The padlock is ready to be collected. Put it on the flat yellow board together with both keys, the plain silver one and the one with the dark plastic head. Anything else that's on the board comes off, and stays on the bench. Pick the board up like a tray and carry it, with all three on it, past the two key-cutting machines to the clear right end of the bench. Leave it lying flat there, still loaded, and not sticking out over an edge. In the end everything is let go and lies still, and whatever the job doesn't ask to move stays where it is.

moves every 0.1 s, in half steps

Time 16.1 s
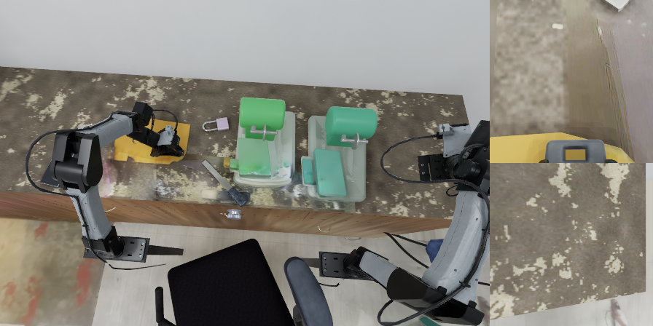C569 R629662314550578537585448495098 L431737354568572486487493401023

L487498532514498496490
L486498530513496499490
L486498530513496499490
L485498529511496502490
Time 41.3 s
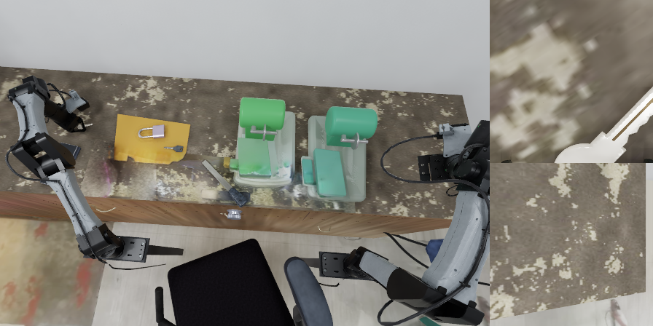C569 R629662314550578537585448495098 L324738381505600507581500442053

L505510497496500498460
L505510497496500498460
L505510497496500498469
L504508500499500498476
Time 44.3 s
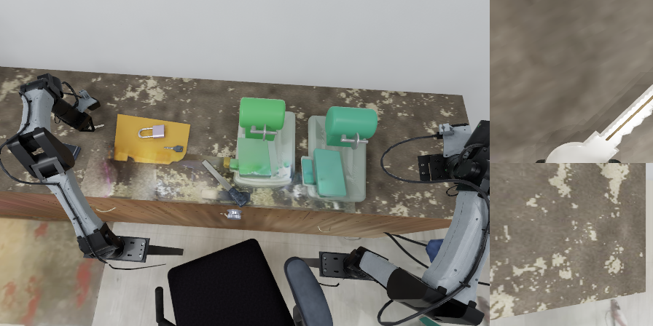C569 R629662314550578537585448495098 L341732375508600499587492452026

L561428487514466508490
L560430486515464509490
L560432486515462509490
L560434486515462509490
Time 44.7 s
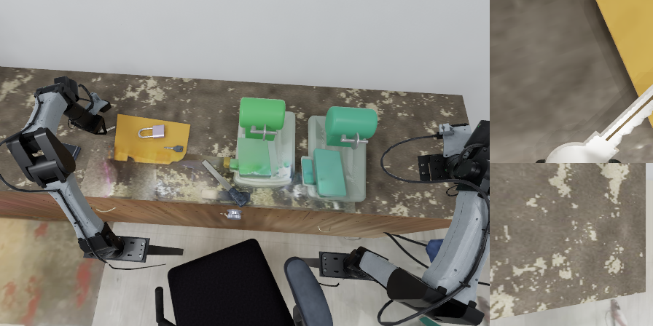C569 R629662314550578537585448495098 L354731371506600500593494465026

L561434487514462508490
L558440487514464508490
L557446490517464508490
L553460490517466508490
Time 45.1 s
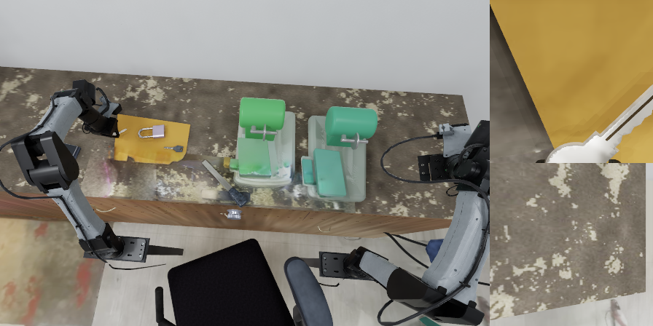C569 R629662314550578537585448495098 L367731367504600500598496478026

L544470491516468506490
L524468497514474508490
L507474503514480508490
L493474511518484505490
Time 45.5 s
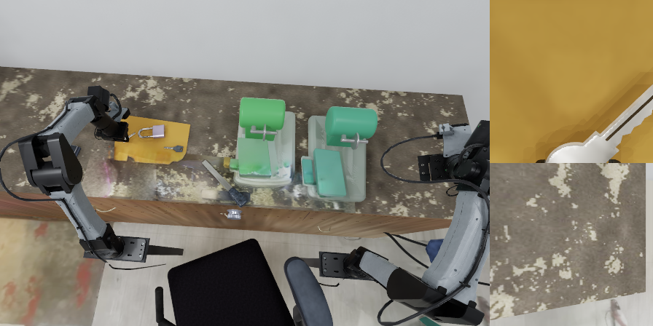C569 R629662314550578537585448495098 L374735364503600500599497488026

L491476513518486505490
L491474513516488506490
L490476511515490505490
L489478509513492506490
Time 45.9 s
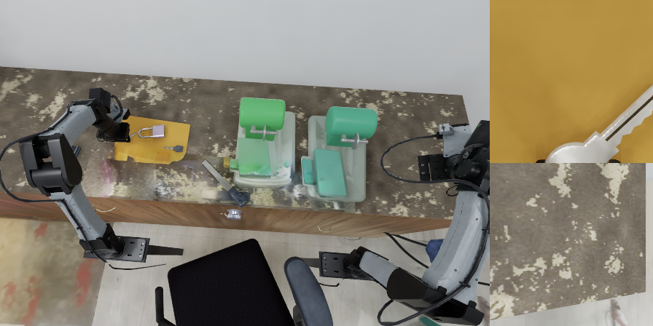C569 R629662314550578537585448495098 L374737364503600503600497493026

L490482506510494505490
L490488506509496506490
L490492506508496505490
L489496505508498505490
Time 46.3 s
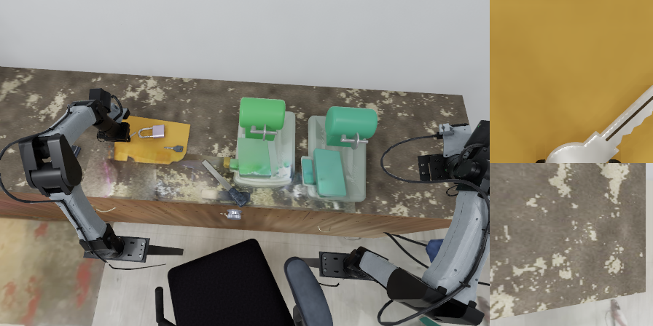C569 R629662314550578537585448495098 L374737365503600505600498494026

L489496505506498506490
L489496502506498506490
L489496502506498506490
L489496502505498504490
